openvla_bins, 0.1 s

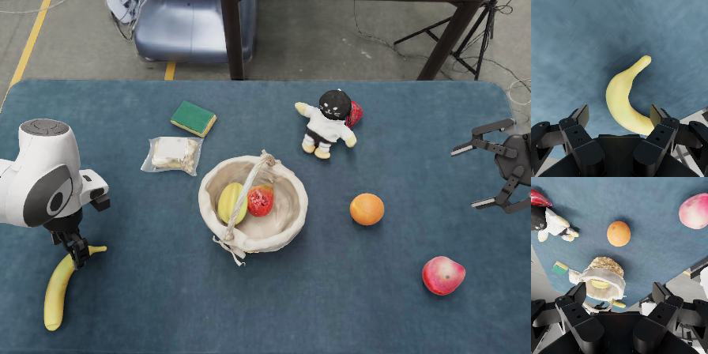R 346 2 640, -64 32 70, 28 94 -18, 85. L -431 165 811, -21 75 62, 74 54 -40, 79. Camera 859, -1 -41 -91

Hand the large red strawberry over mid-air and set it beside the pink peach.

128 128 128 128 128 128 255 139 117 112 131 132 137 236
